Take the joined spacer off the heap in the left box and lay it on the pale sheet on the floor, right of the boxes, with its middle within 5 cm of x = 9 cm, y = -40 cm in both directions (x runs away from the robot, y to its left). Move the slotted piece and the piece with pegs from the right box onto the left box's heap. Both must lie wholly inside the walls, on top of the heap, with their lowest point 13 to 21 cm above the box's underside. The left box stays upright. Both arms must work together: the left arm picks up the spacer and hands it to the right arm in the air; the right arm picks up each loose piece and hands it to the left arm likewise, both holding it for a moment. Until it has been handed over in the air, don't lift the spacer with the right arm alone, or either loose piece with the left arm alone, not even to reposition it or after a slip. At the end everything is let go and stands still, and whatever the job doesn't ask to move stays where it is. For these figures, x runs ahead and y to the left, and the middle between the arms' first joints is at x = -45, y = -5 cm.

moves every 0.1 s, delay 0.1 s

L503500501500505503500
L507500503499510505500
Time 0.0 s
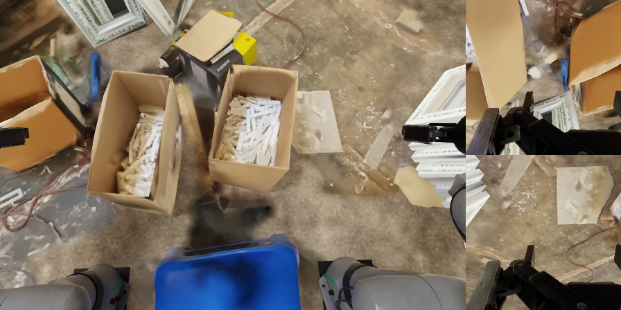C571 R603631311499589546400501497088e594588162 L385627306498587549400498500088e403588157

L512501505499517509494
L516501506498522511494
L517501508498525513491
L517500509498526514500
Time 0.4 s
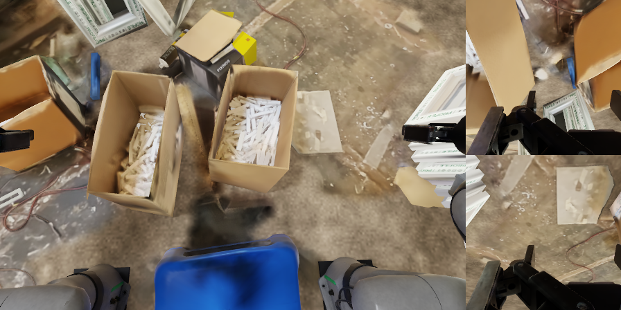C571 R603631311499589546400501497088e594588162 L388627307499588548401491514082e401588157

L516498509498526514494
L514497510499526514500
L514495511499527513494
L513495512499527513500
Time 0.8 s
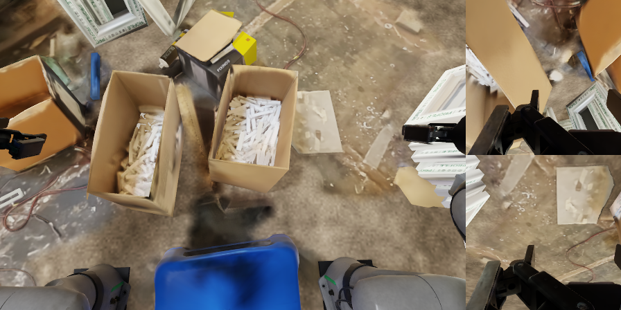C571 R603631311499589546400501497088e594588162 L394629308499588547410479538076e395586158

L514494513499527513493
L514494513498526514500
L514494513498526514493
L514495513498526514500
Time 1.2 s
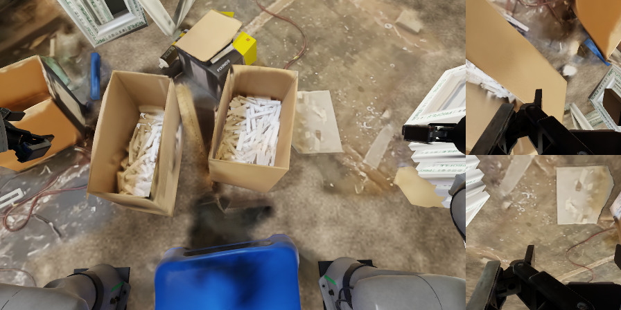C571 R603631311499589546400501497088e594588162 L398629310500589546426469560069e389585161

L514495512498526514494
L514495512498527513500
L514495511498527513493
L514495511498527514500
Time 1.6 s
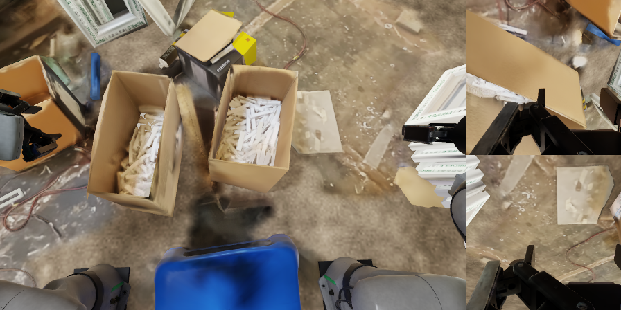C571 R603631311499589546400501497088e594588162 L403629312500590544448462576063e385582165

L514495511498526514493
L514495511498526514500
L513495511497526514494
L513495510497526514500
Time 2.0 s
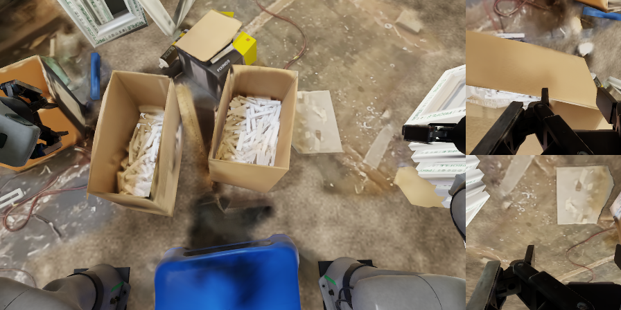C571 R603631311499589546400501497088e594588162 L408629314500590544474458587056e381579169

L513495511497526514494
L514495511498526514500
L514495511498526514500
L514496511498526515500
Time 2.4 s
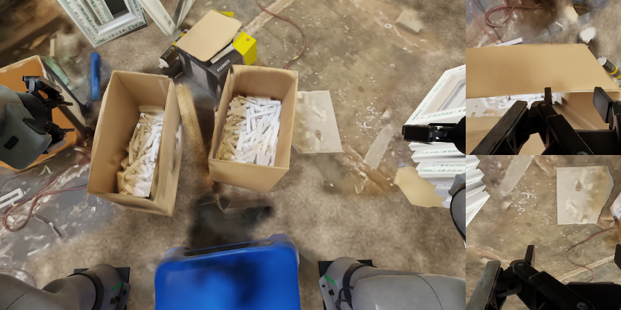C571 R603631311499589546400501497088e594588162 L413630316499591542502458591050e377577174

L513495511497526515500
L513495511497526515500
L513495511497526514494
L514495512498526514494
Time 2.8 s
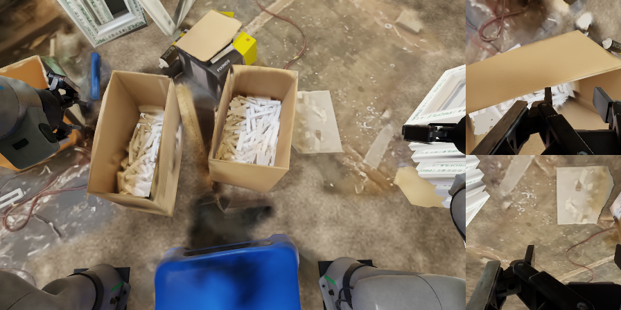C571 R603631311499589546400501497088e594588162 L418630318497591541531461587050e375574179

L514495512498526514492
L514495511498525515500
L514495511498525515500
L514495512498525515500
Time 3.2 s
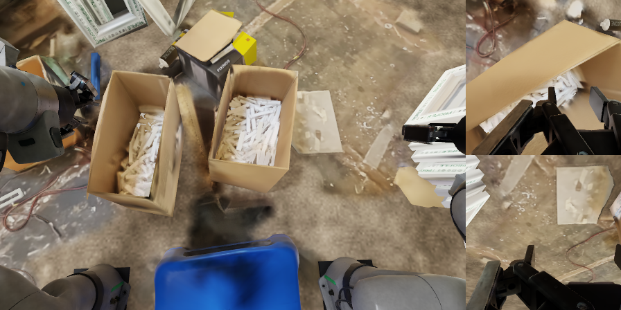C571 R603631311499589546400501497088e594588162 L423630320496591541556468577043e374572185

L514495512498526515500
L513495512498526515500
L513495512498526515494
L513495512498526515494
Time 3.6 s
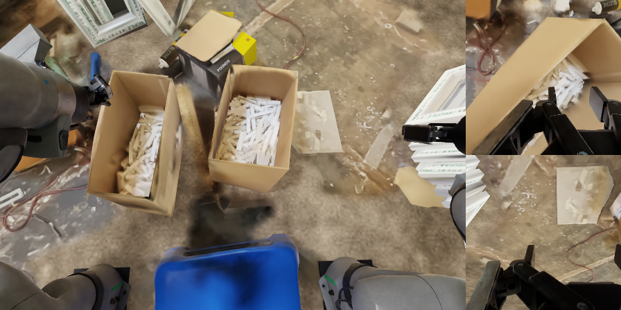C571 R603631311499589546400501497088e594588162 L428630322494591541577478560043e374570190

L514495512498526515493
L514495512498525515500
L513495512498524514500
L512494512498521512500
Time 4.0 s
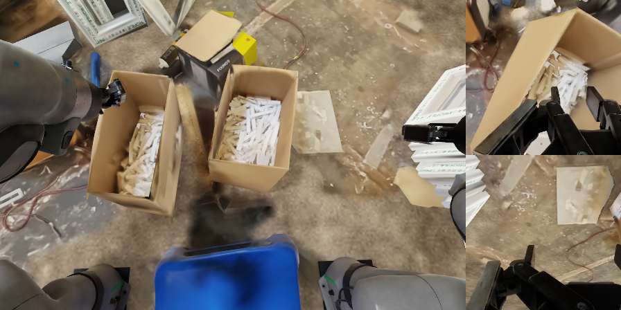C571 R603631311499589546400501497088e594588162 L432631324493591541592490539036e374568195

L510494511499519511500
L508494510499517510500
L507494509499516510500
L507494509499515510500
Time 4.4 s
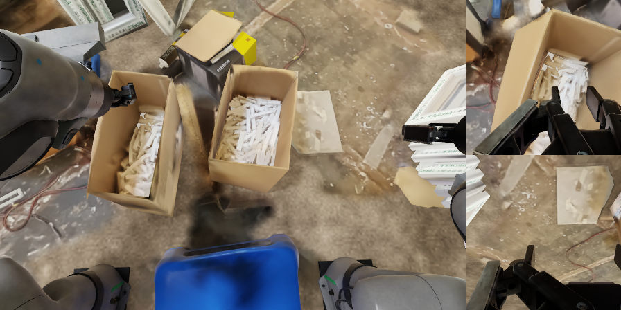C571 R603631311499589546400501497088e594588162 L436631326492591541598499521035e375567199

L506494509499513509500
L503494508499509507500
L501494507500506505500
L499494506500504504500
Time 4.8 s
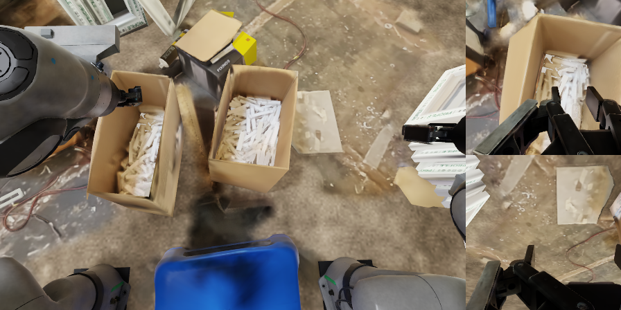C571 R603631311499589546400501497088e594588162 L438631326491591541599505510035e375566201

L498494505500503503500
L498494505500502502500
L498494505
L499495504
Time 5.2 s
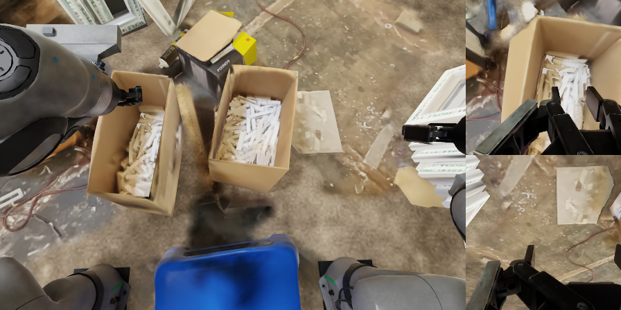C571 R603631311499589546400501497088e594588162 L438631327491591541599506509035e375566201

L500496503
L500499502
hold
hold
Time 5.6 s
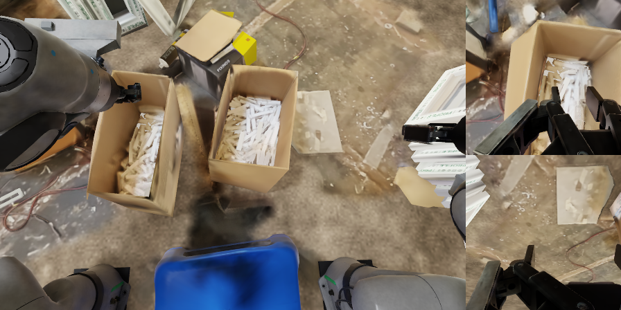C571 R603631311499589546400501497088e594588162 L438629328490591541599507508035e375566202

hold
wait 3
L499511498
L498523496
L497538495
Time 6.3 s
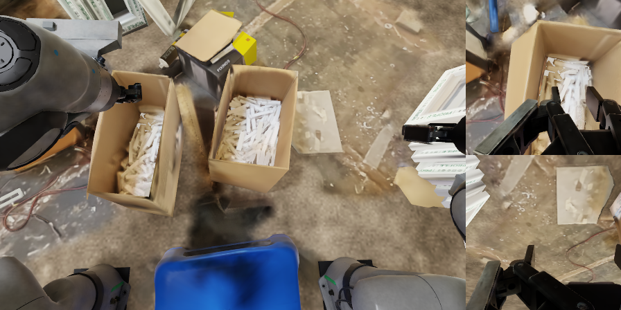C571 R603631311499589546400501497088e594588162 L437630328490591541599508508035e375566203

L498549495
L499549495
L499550495501497498500
L499550496502497498500
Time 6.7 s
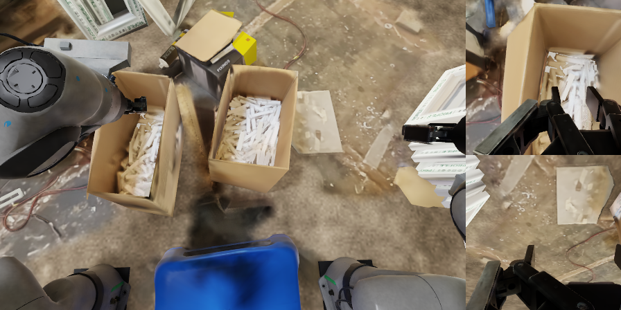C571 R603631311499589546400501497088e594588162 L437642327489591540599509506035e376566204

L498547497502497498500
L499550497502497498500
L499551498502497498500
L499551498501497498500
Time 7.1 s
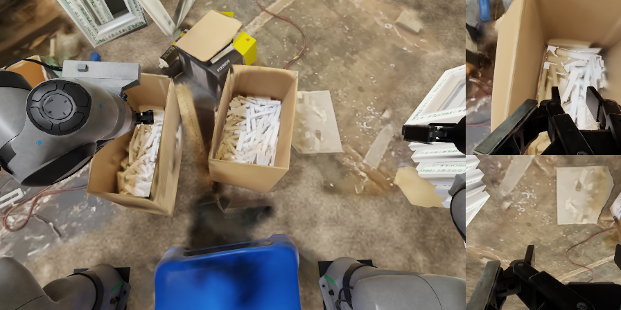C571 R603631311499589546400501497088e594588162 L437655327489591541599510506035e379564206

L499552498501497498500
L499553498501497497500
L499548498501497497500
L499545497501498497500
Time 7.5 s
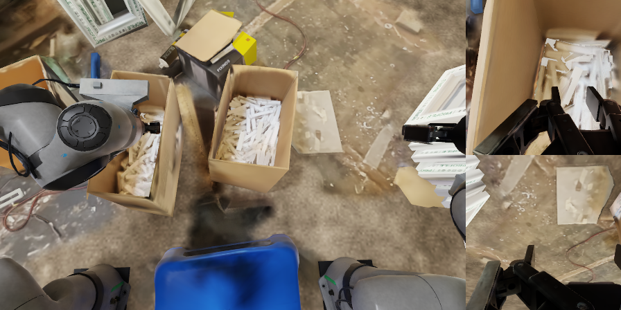C571 R603631311499589546400501497088e594588162 L437669327488590541599510506035e384563210

L499541497501498497500
L499536496501497497500
L500526495501497497500
L500522495500497497500
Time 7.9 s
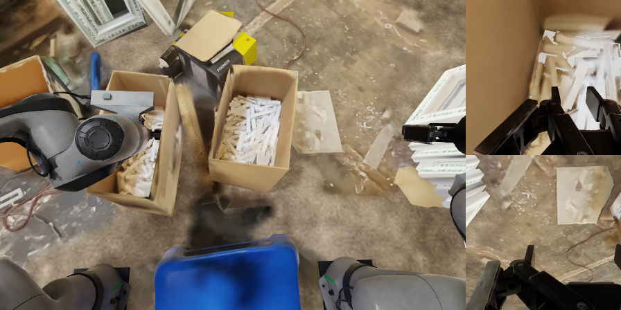C571 R603631311499589546400501497088e594588162 L436679327488590541599510506035e389561216

L501519495501497497500
L501518495501497496500
L501517494501497496500
L501516493500498496500
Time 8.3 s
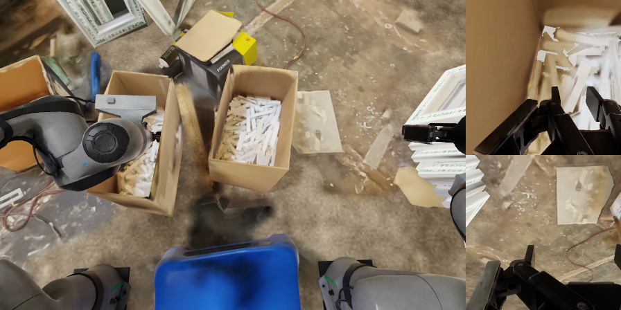C571 R603631311499589546400501497088e594588162 L436684328488590541599511507035e392561219

L501516493500498497500
L501515493500498497500
L501515493501497496500
L502514493501497496500
